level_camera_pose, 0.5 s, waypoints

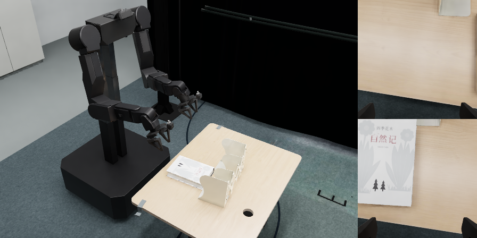R -69 1033 1290, 46 86 -23, -43 -1 -90, 72. L 79 1031 1559, 47 85 -22, -42 1 -91, 73. Base. Camera 1259, 0 56 83, 100 0 0
R483758572546586477457499410072 L520758640547585478458501409073 B500500500

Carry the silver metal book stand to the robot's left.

R483758572546586477457499410073 L520758640547585478457500410073 B525498500
